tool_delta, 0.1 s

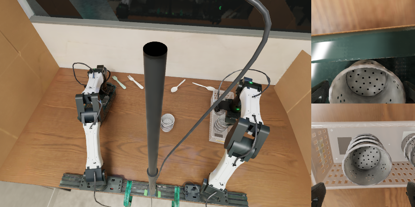R 395 772 440, 1 100 2, 22 -2 97, 92. L -325 891 635, -17 98 3, 35 3 94, 81. Camera 930, 1 83 56, 100 -2 0

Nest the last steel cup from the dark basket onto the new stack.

R500500500500500500501 L498500499499499500492
